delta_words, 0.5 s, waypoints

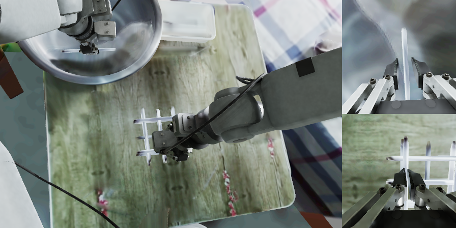R 172 813 151, -26 97 -4, -16 0 99, 7. L -4 831 429, 23 96 18, 18 14 -97, 22. Camera 848, 24 93 29, 97 -25 0

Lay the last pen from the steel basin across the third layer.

R right 16 up 31 away 4 tipaway 0 open 33 L right 1 up 8 near 1 tipaway 0 close 22
